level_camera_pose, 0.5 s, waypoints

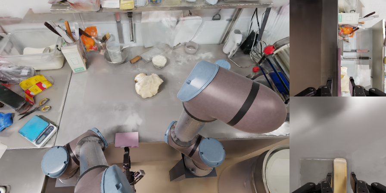R 375 877 538, 3 100 5, -91 0 42, 37. L -97 918 218, -6 -1 100, 1 -100 -1, 34. Camera 923, 0 85 53, 100 0 0
R594719384503600505409500542037 L476730305494499600501400499034

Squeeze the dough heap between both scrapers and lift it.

R594724384502600505409500542037 L476729310494500600501400500034
